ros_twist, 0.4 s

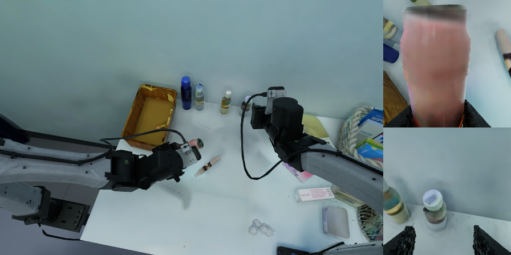R 433 -211 149, 86 19 -47, 21 -98 0, 51. L 242 24 107, 71 -34 -62, -68 -57 -47, 37. Camera -5 -52 710, 49 9 -87, 18 -98 0

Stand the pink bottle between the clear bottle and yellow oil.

right_twist: {linear: {x: 0.000, y: 0.000, z: 0.000}, angular: {x: 0.00, y: 0.00, z: 0.00}}
right_gripper: {position: 0.051}
left_twist: {linear: {x: 0.106, y: -0.046, z: 0.012}, angular: {x: -0.34, y: -0.24, z: 0.26}}
left_gripper: {position: 0.000}
